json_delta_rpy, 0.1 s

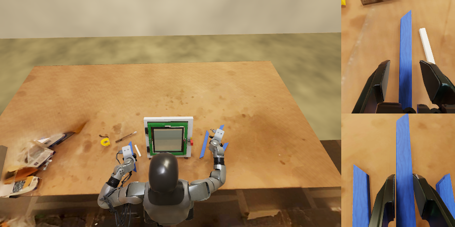R 366 -346 40, 65 -39 -65, -49 -87 2, 22. L 237 248 43, 61 18 -77, 30 -96 1, 43. Camera -81 -14 1034, 55 0 -84, 0 -100 0

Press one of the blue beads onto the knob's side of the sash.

{"right": {"position": {"x": -5.1, "y": 6.9, "z": 8.6}, "rotation": {"roll": -2.4, "pitch": -3.6, "yaw": 0.9}, "grip": 0.00}, "left": {"grip": 0.54}}
